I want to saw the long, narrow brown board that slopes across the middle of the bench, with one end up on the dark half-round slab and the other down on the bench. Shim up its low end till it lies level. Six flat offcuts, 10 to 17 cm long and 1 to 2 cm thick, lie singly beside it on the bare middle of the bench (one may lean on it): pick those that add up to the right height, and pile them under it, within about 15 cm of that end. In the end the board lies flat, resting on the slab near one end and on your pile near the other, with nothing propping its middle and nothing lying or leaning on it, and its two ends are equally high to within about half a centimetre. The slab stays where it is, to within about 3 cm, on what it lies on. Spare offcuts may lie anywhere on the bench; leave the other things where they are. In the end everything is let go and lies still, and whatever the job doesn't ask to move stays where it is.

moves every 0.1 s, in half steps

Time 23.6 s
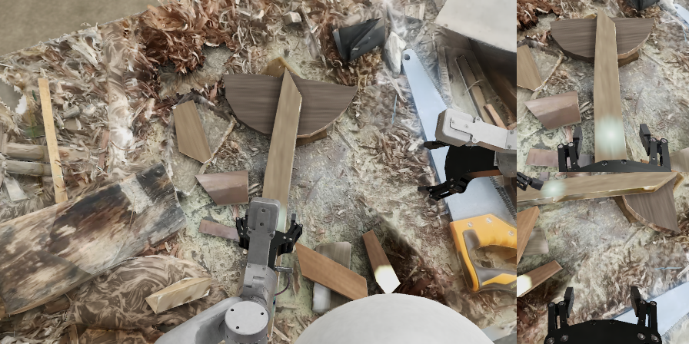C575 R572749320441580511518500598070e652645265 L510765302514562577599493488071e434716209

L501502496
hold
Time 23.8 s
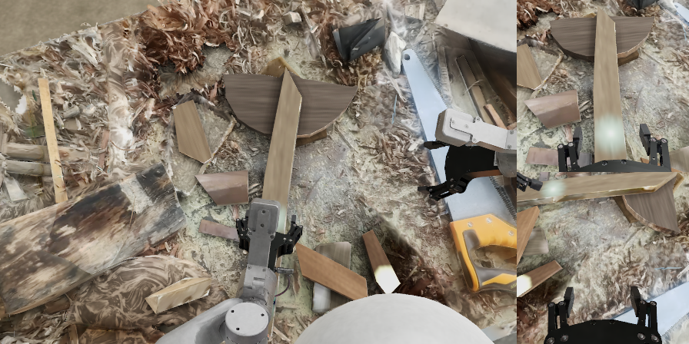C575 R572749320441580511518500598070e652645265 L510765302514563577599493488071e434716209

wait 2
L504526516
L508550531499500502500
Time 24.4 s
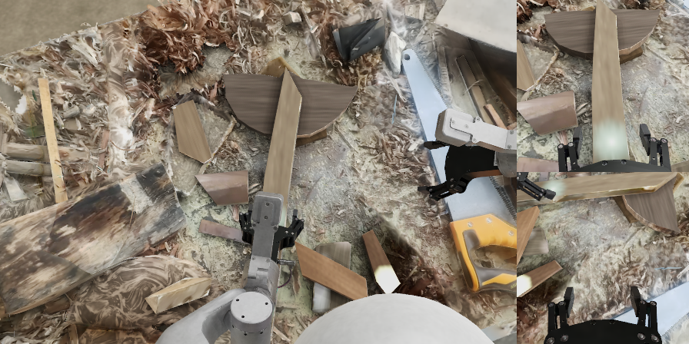C575 R572749320441580511518500598070e652645265 L511772306513563577599494488071e438718212

L504536524499500502500
L502538521
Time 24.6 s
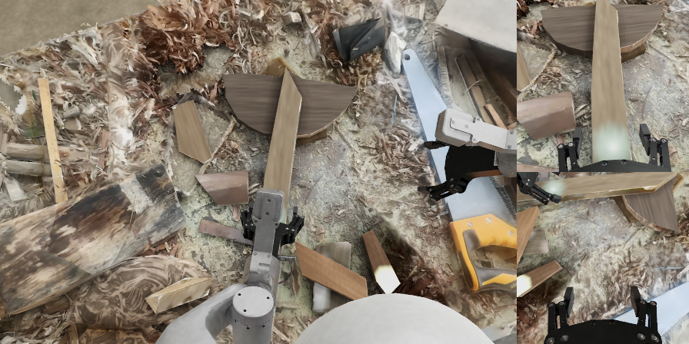C575 R572749320441580511518500598070e652645265 L512776308513563576599494488071e439719214

L503532518
L502520509
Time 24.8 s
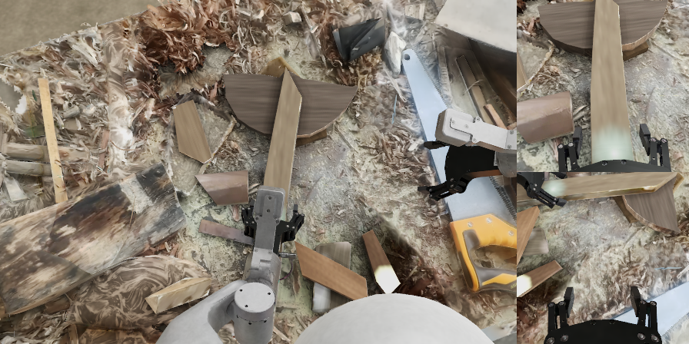C575 R572749320441580511518500598070e652645265 L512779309513564576599494488071e440720214

L501508504
L501500502502500501464
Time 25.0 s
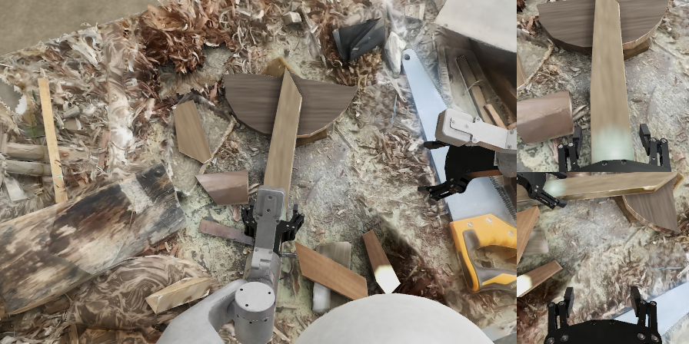C575 R572749320441580511518500598070e652645265 L512780310513563576599495488066e441720215

L501500502502500501464
L499500502500500500474
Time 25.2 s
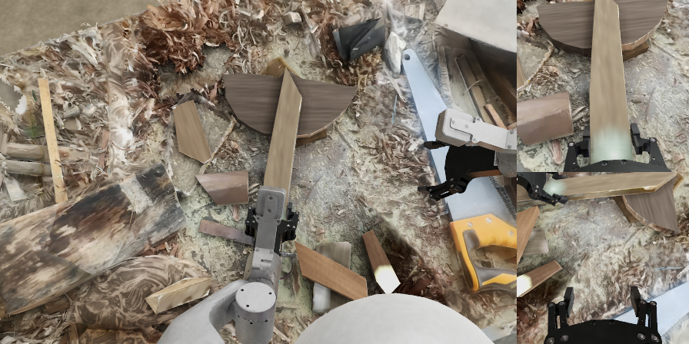C575 R572749320441580511518500598070e652645265 L512779310513563577599495488049e441720215

L499500502500500500487
L499500502500500500487
L499500502500500500487
L498482499496500505490
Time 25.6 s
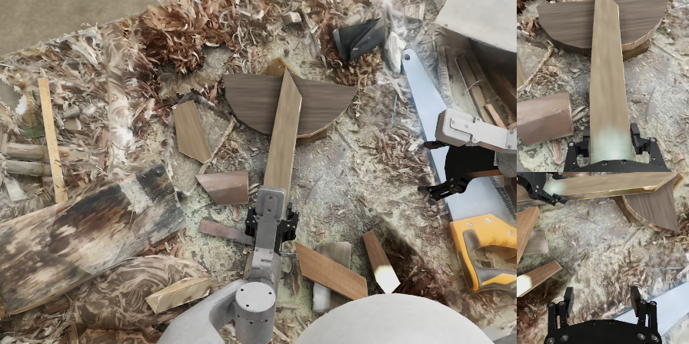C575 R572749320441580511518500598070e652645265 L512779310512564576599495488049e441720215

L498462499491500510490
L512450508491496510490
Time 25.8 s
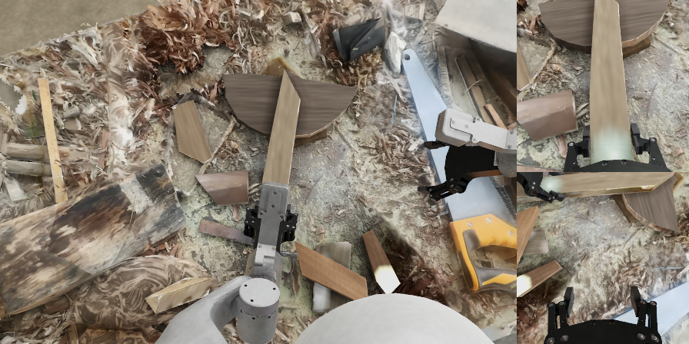C575 R572749320441580511518500598070e652645265 L511776309508568573599500489049e442720216

L527448516494492507490
L549464518499486502490
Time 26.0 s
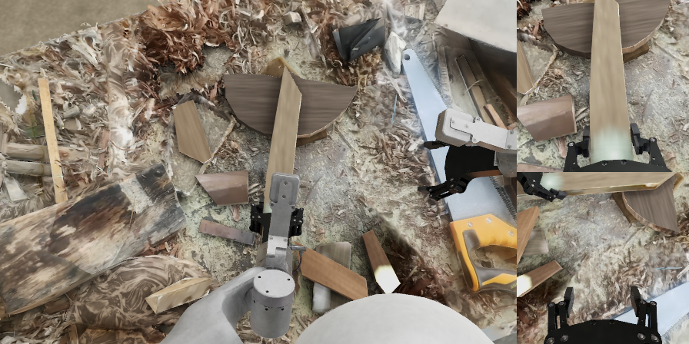C575 R572749320441580511518500598070e652645265 L514772310504570572600502493049e447723219

L559480521502480501490
L562494515501480498490
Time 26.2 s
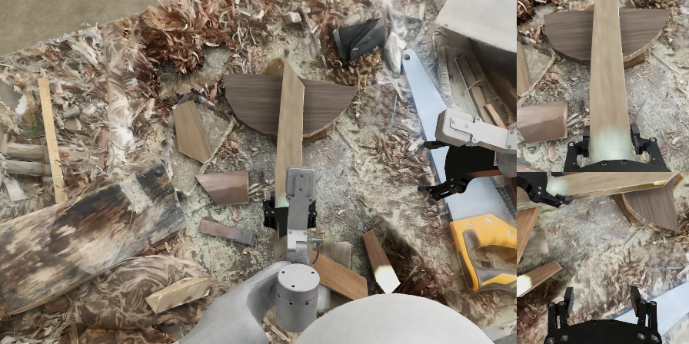C575 R572749320441580511518500598070e652645265 L519771312498569572600503500049e455726221

L554496513501484498490e591528494
L541496509501486498490e581522485
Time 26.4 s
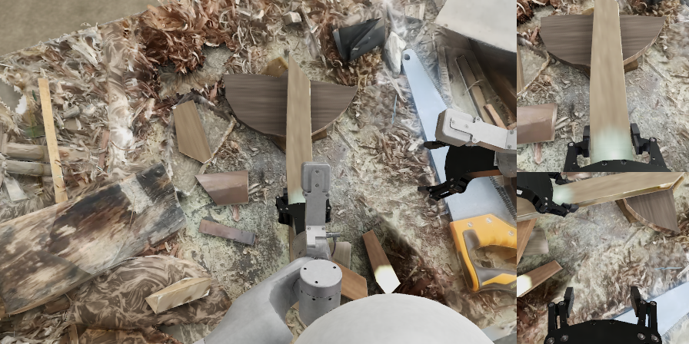C575 R572749320441580511518500598070e652645265 L524771314494569572600503506049e463728221

L525500501499490498490
L518498503501494498490
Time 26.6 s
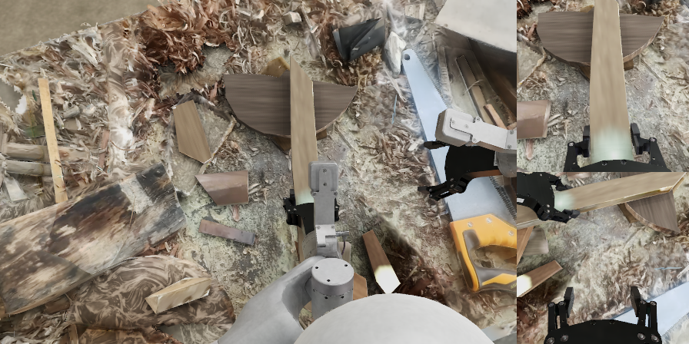C575 R572749320441580511518500598070e652645265 L527771314493570572600502508049e468729220

L517496507500492500490
L519496505500492500490e550508483
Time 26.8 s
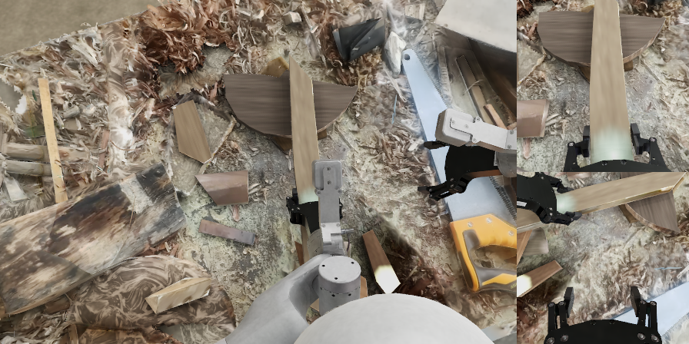C575 R572749320441580511518500598070e652645265 L528770315490569571599503511049e471730220

L519496505502494499490e548508476
L517502499499494498490
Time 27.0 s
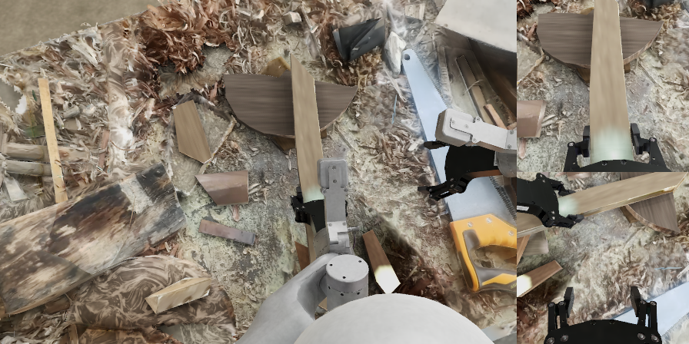C575 R572749320441580511518500598070e652645265 L530771315489569571599502513049e476731218

L516498502501494498490
Re500498500 L509496505e516500502
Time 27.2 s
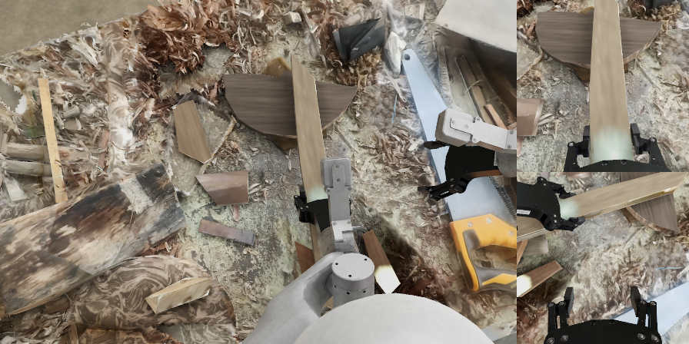C575 R572749320441580511518500598070e652645265 L531771315488569571599502515049e478731219

L510498503500496500490e519500497
Re500498500 L506498502e509500507
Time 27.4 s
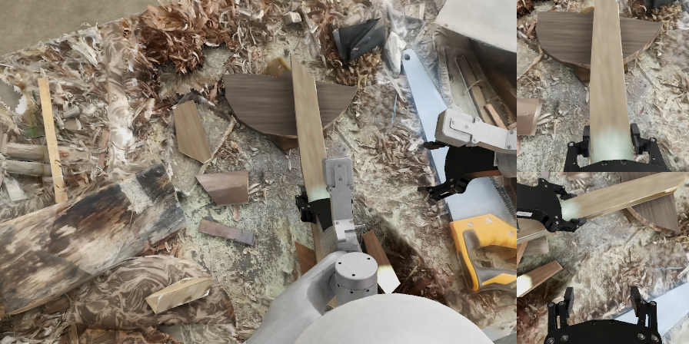C575 R572749320440580511518500598070e652645265 L532771315487570571599502516049e479731219

L508496500
L501494502
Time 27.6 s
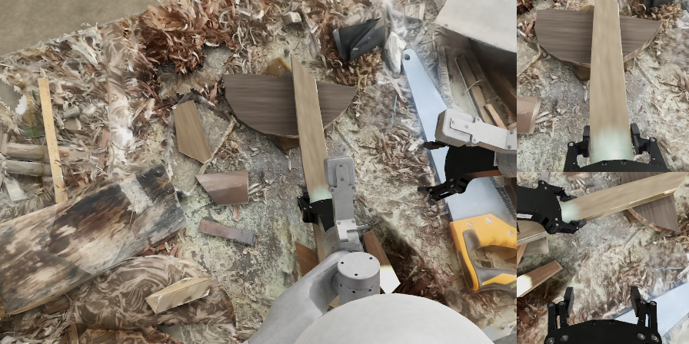C575 R572749320440580511518500598070e652644265 L532771315487570570599502516049e479731219

L501496502
L501496502
L501494502
L501494504
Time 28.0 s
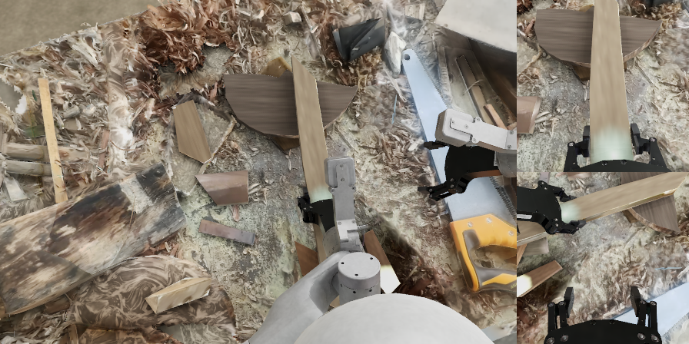C575 R572749320441580511518500598070e652644265 L532771315487570571599502516049e479731219

L501494504
hold
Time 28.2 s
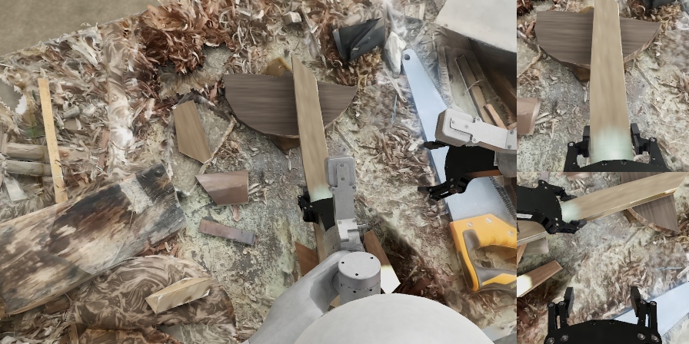C575 R572749320441580511518500598070e652644265 L532771316487569571599502516049e479731220

hold
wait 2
L500506500
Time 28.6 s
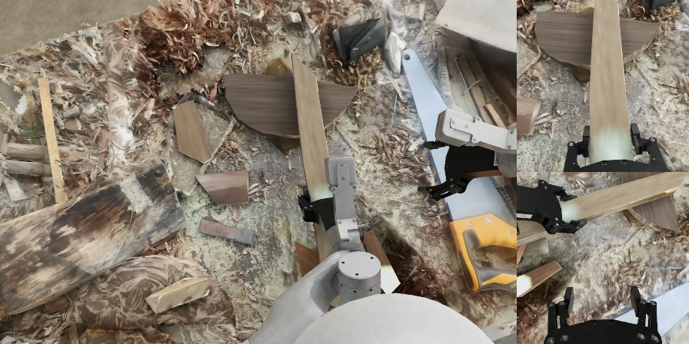C575 R572749320441580511518500598070e652644265 L532770316487569571599502516049e479731220

L500514500499500498490
L500520500
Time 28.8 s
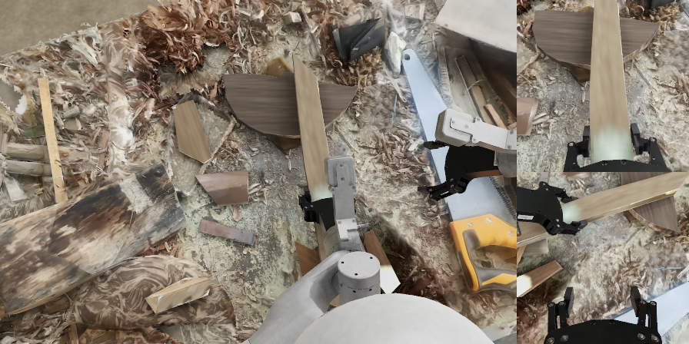C575 R572749320441580511518500598070e652644265 L533772316488570571599501516049e480731219

L498522499496500499490e513502485
L498516499e516502482
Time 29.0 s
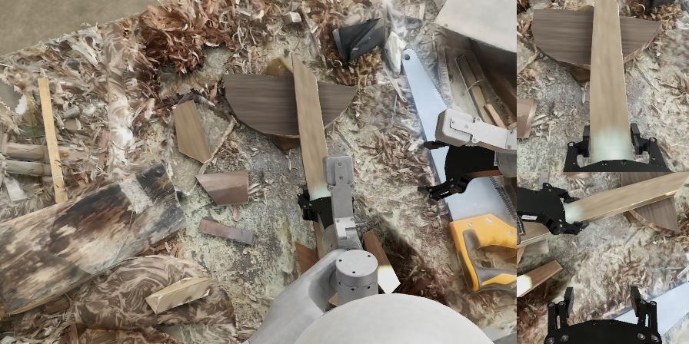C575 R572749320441580511518500598070e652644265 L532773317488570571599501516049e480731219

L500514494
L500510494498500499516
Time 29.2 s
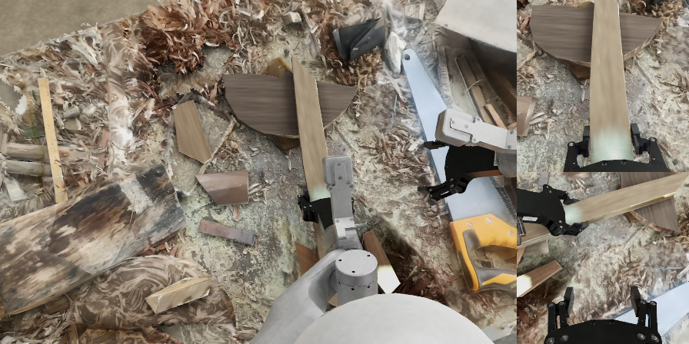C575 R572749320441580511518500598070e652644265 L532774316488570570599501516050e481731218

L499506496500500500516
L499506496498500499513
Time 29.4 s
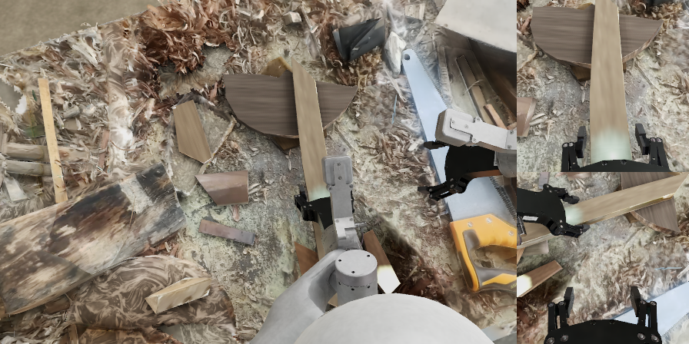C575 R572749320441580511518500598070e652644265 L532773317488570571599500516062e481731218

L500508494
L500508494
